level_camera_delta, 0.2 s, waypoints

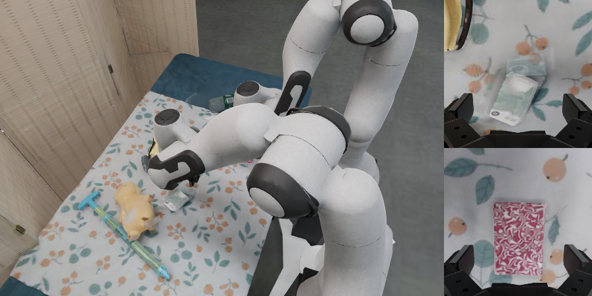R 84 1022 746, 1 100 0, -23 0 -97, 85. L -147 965 576, 0 100 0, 95 0 -32, 85. Camera 1068, 0 80 60, 100 0 0

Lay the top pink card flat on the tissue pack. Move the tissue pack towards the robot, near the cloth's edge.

R499503499500500500500 L500500500500500500500
